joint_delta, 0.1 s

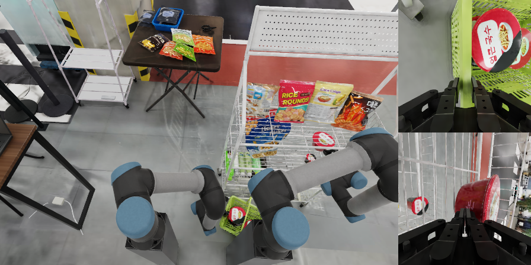R joints -249 -15 98 -197 -35 209, 532 -699 694, 85 7 -53, 52 4 85, 2. L joints -244 40 53 -198 -106 -43, 256 -134 188, -15 -35 -93, -36 -85 38, 17. Camera -165 48 1849, 56 2 -83, 6 -100 2

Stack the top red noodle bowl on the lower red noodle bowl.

R497496500500508500499 L500500500500500500483
